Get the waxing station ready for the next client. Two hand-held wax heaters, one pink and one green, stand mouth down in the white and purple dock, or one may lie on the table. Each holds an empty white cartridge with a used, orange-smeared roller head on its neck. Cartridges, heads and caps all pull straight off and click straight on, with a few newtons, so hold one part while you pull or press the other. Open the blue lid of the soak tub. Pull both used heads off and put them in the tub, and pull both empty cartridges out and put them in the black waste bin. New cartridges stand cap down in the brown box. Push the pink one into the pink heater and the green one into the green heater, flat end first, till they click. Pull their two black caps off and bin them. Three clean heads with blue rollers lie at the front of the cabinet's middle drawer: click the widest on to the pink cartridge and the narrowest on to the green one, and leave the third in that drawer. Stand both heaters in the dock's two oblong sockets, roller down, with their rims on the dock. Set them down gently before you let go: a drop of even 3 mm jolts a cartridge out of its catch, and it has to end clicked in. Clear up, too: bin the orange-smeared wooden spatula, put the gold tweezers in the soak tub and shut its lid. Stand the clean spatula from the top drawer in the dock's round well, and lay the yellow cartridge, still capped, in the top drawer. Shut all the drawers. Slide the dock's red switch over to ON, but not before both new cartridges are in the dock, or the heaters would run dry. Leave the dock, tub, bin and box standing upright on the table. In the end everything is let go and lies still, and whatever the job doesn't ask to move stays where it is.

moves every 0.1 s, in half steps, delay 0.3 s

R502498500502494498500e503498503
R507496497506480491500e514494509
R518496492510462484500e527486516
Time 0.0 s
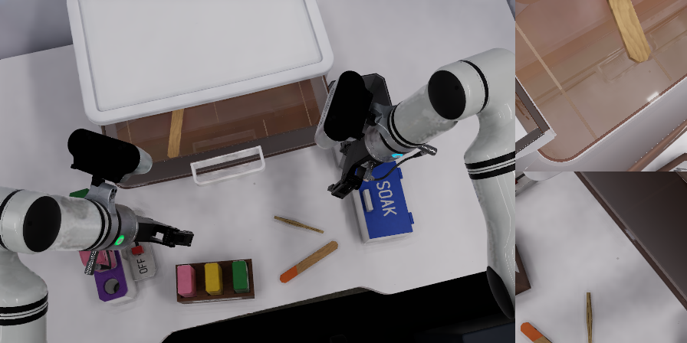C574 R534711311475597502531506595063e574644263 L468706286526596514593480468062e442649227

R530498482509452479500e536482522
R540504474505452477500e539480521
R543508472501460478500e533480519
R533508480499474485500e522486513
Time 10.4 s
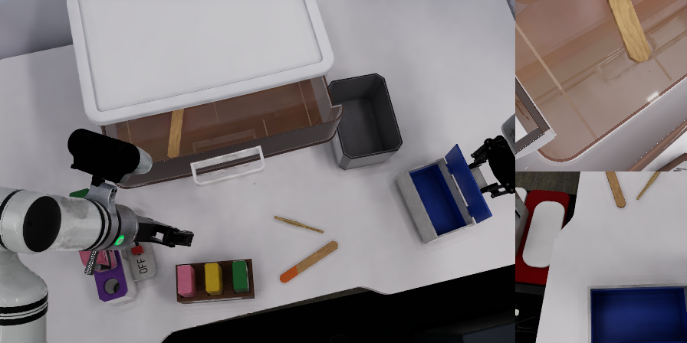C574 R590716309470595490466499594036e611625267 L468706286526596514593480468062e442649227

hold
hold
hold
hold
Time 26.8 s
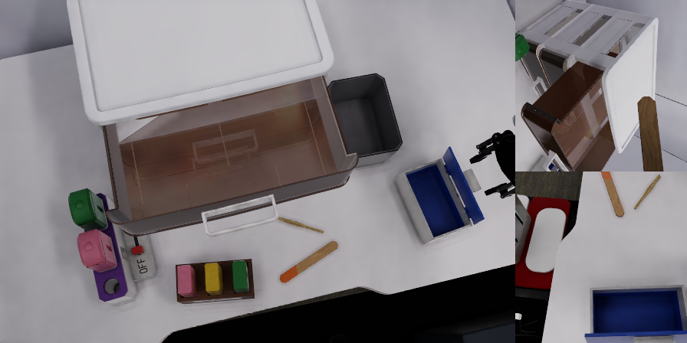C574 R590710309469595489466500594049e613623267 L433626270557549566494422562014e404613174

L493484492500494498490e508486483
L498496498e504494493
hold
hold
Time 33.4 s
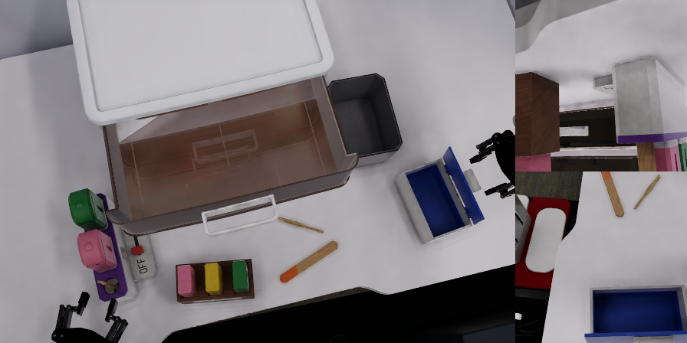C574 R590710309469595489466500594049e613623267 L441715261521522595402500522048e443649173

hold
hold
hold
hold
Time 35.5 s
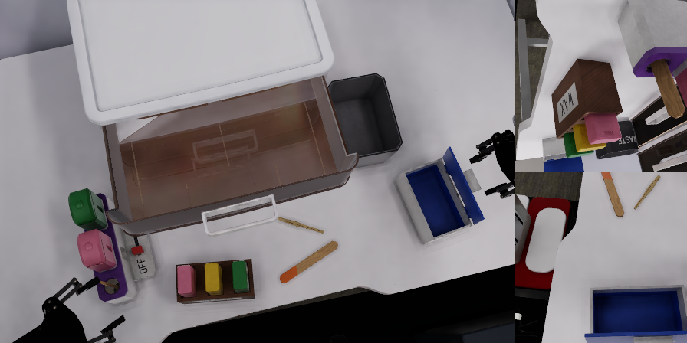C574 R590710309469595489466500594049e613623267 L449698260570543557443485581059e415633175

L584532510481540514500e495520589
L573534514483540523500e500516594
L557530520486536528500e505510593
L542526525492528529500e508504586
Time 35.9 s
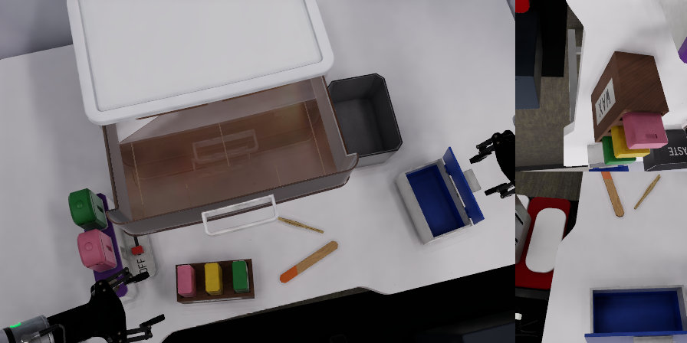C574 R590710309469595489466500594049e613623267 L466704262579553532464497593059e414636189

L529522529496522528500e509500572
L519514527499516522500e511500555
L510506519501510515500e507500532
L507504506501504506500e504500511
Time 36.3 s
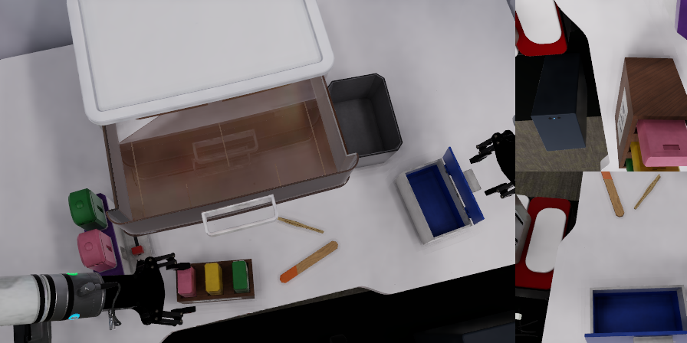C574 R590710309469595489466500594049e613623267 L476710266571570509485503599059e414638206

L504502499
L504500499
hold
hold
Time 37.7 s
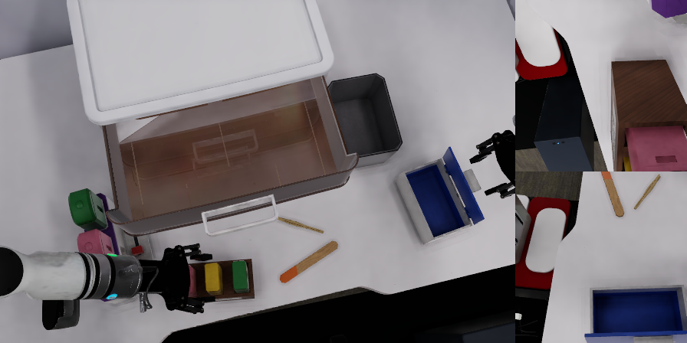C574 R590710309469595489466500594049e613623267 L483717269565576505490502600059e419641214

L502500500500500500460
L502500498500500500460
L500500498500500498460
L500500500500500498460
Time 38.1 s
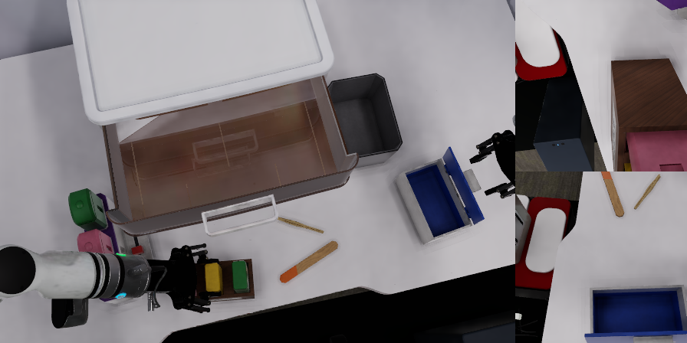C574 R590710309469595489466500594049e613623267 L484719270565576505491502600044e421642215

L500488500
L500476500
L500468502
L498468502
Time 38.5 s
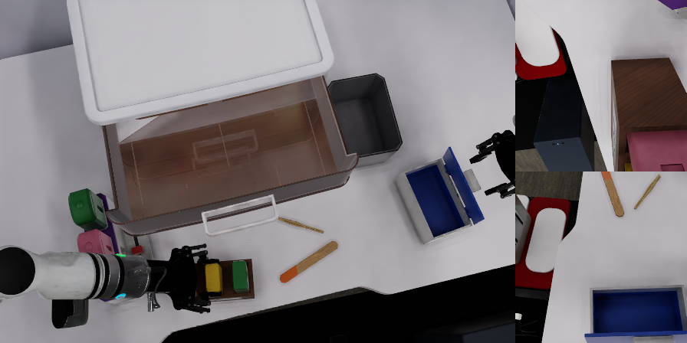C574 R590710309469595489466500594049e613623267 L485719270565576505491502600044e420642215

L498470502
L498470502
L498468502
L498474502
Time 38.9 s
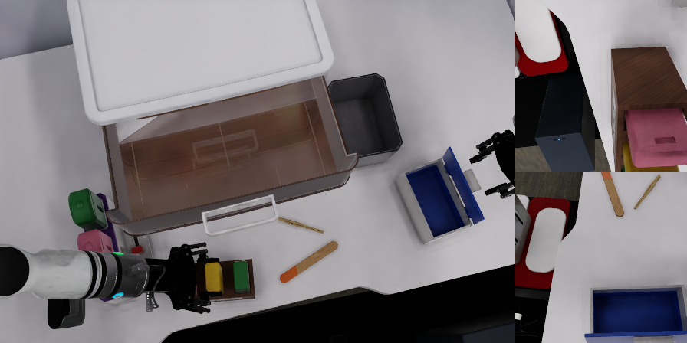C574 R590710309469595489466500594049e613623267 L485714269565576505491502600044e419640215

L498474502
L498470502
L498468502
L498470502
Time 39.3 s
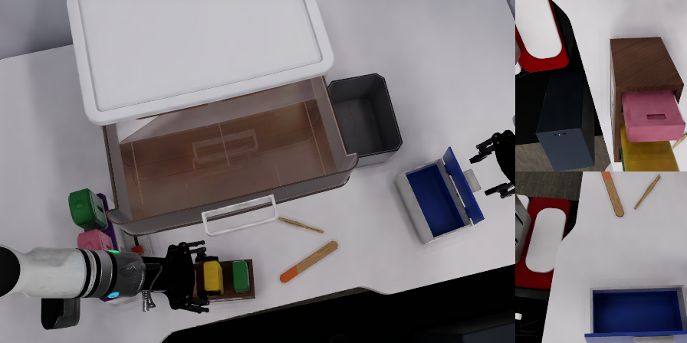C574 R590710309469595489466500594049e613623267 L485708269565576505491502600044e417639214

L500468502
L500468502
L498468502
L497474503
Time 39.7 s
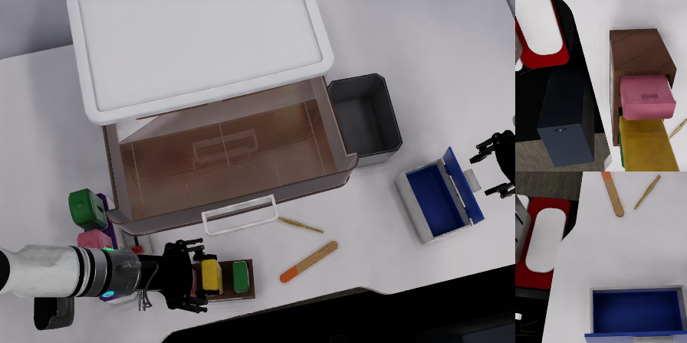C574 R590710309469595489466500594049e613623267 L485702269565576505490502600044e415637215

L497486503
L500494502
L500498502
L497498503
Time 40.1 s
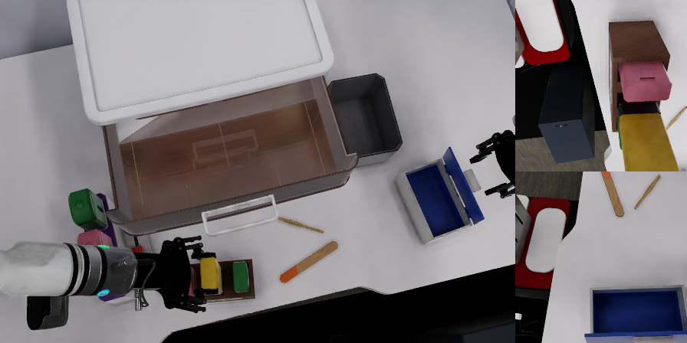C574 R590710309469595489466500594049e613623267 L485697269565576505491502600044e413635215

L498498502
hold
hold
hold
hold
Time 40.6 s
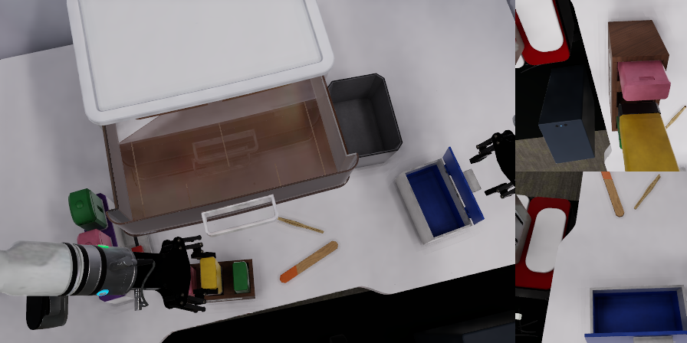C574 R590710309469595489466500594049e613623267 L485697269565576505491502600044e413635215

hold
L500490500502502498490e498500498
L501468496508506491490e495498487
L502438490517512485490e490498469
L498412481527516481490e485496454
L492394470535520479490e484494443
L486386458541524480490e485490435
L483386447546528485490e486486433
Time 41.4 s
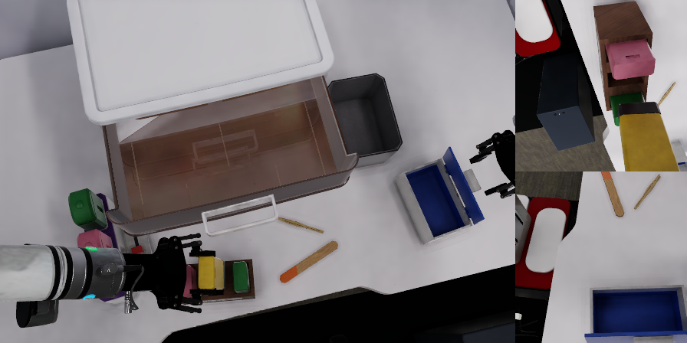C574 R590710309469595489466500594049e613623267 L485687268571570508498491600044e411634211

L481394435549530490490e490484434
L483408427548530494490e492482435
L488426424543530499490e494482441
L490446430536526504490e498482453
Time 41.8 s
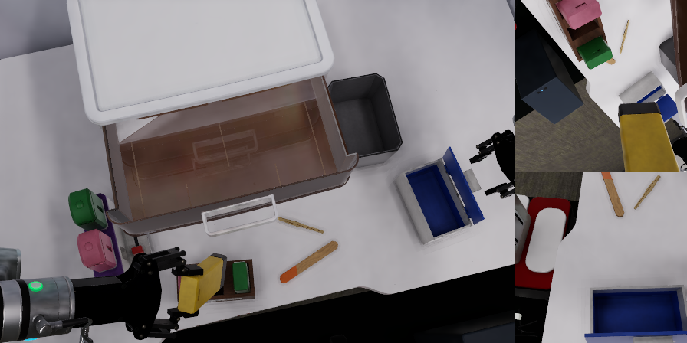C574 R590710309469595489466500594049e613623267 L483663260581557514515457589044e408632199

L494464443528520504490e500486463
L497482465516512503490e501492478
L499494485506504501490e500496492
hold
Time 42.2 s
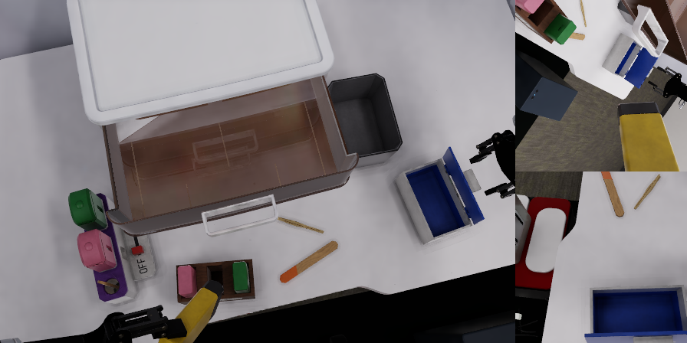C574 R590710309469595489466500594049e613623267 L480648245584552513532433567044e407629188

hold
hold
hold
L501500504e499500506
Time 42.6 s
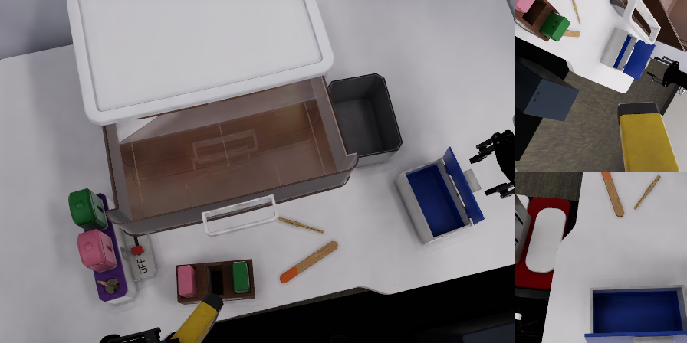C574 R590710309469595489466500594049e613623267 L480647242584553513535430562044e407628186

L502502517508504502490e497500514
L505508534518508504490e494502527
L507512551523510505490e494504538
L511514564529514506490e493504550
L515516575537518510490e494502558
L517522581542520513490e496500565
L522526589546522516490e499500571
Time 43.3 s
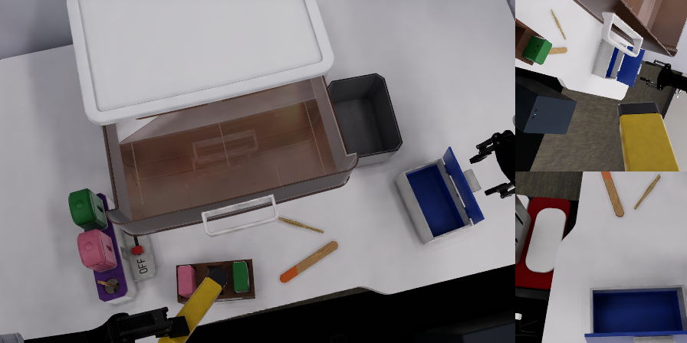C574 R590710309469595489466500594049e613623267 L481649250583554515541423549044e406628191

L525528593547526520490e502496578
L528530596552530524490e505490583
L530532597556532526490e509488580
L531532593555532530490e514484579
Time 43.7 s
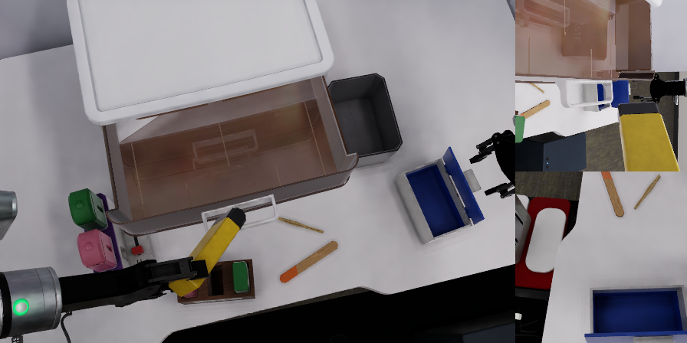C574 R590710309469595489466500594049e613623267 L484654267580557519556418514044e406628204

L530530590554534532490e518480579
L528526588554536534490e520476576
L527522584552536534490e522474570
L526516577550536533490e523474562
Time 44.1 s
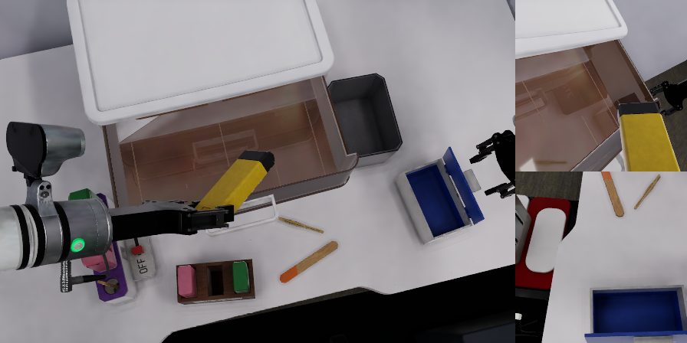C574 R590710309469595489466500594049e613623267 L490661286572564525569435468044e408625220

L524512569544532532490e523476554
L522508558539528527490e523478544
L519504547532524523490e519482535
L513502535523516517490e515486526
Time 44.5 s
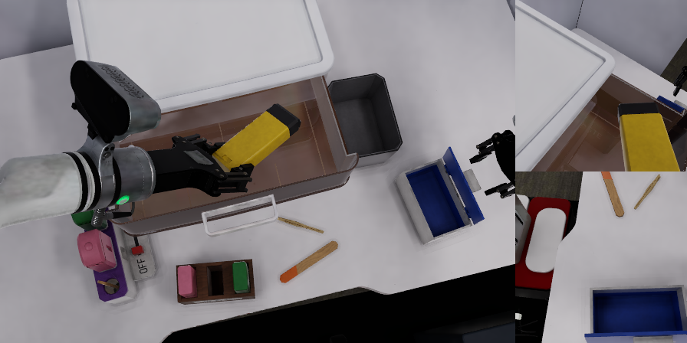C574 R590710309469595489466500594049e613623267 L495665302563571533567473431044e412620234

L509500522514510509490e509492514
L504502509505504503490e505498505
hold
hold
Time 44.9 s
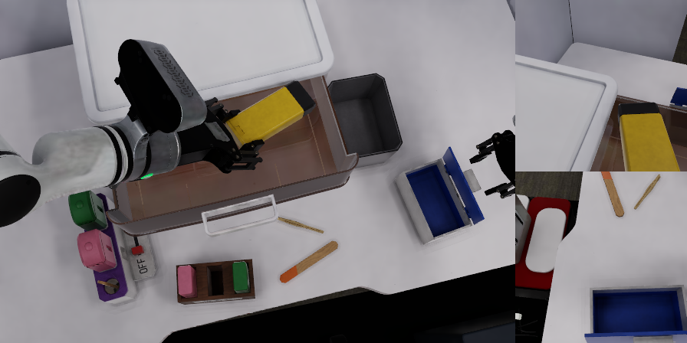C574 R590710309469595489466500594049e613623267 L498666311558572539557498418044e415616240

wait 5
L500512500
L500524500
L498532498
L498532498
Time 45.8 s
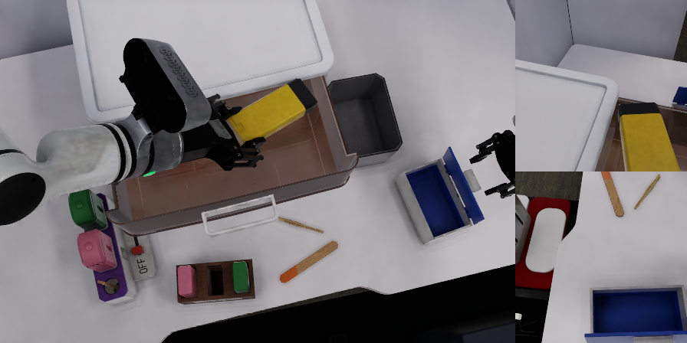C574 R590710309469595489466500594049e613623267 L498666312557572539557500418044e415616241

L498530500
L498530500
L498530500
L500522498
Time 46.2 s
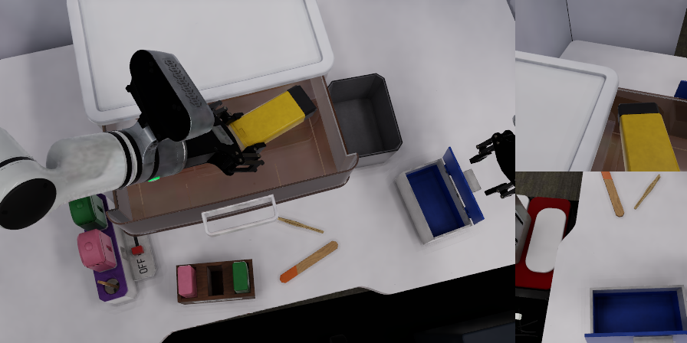C574 R590710309469595489466500594049e613623267 L498671312557572539556500417044e416619240

L500522498
L500526500
L496532499
L498530500
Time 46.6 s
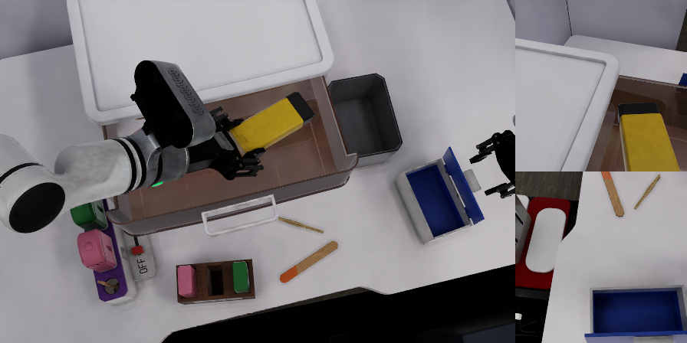C574 R590710309469595489466500594049e613623267 L498677312557572539556500417044e417622239

L498530498
L500530498
L498532498
L498522498
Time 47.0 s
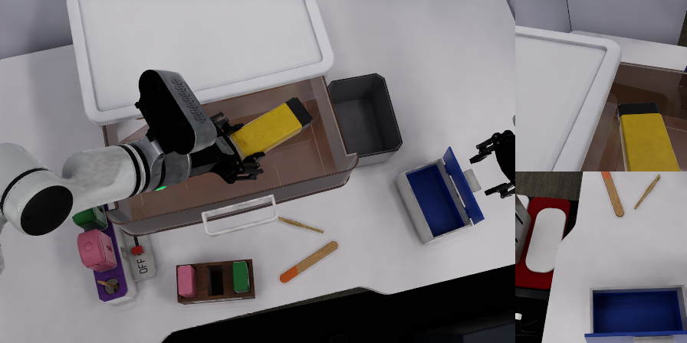C574 R590710309469595489466500594049e613623267 L498683312557572539556500417044e418625238

L498516498
L500514500
L498512498500500500514
L498504498500500500514
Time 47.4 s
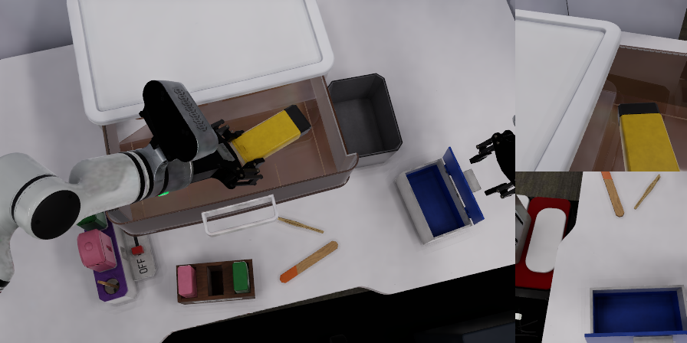C574 R590710309469595489466500594049e613623267 L498688312557572539556500417044e419628237

L500500500500500500511
hold
hold
hold
